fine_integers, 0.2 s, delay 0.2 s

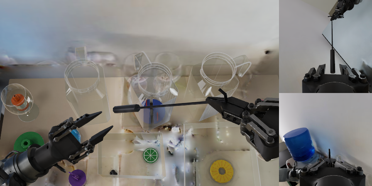R 299 -146 506, 55 75 -37, 74 -64 -21, 4. L 342 36 294, 36 -84 42, -60 -55 -58, 40. Camera 115 -36 962, 40 -1 -92, -2 -100 0
29885,-14609,50616,-20489,-7657,-12348,373,34194,3605,29396,9001,-12141,22922,4001

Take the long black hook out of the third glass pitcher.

29909,-14645,50806,-20451,-7606,-12403,0,34677,2389,30072,8997,-12149,22917,3036
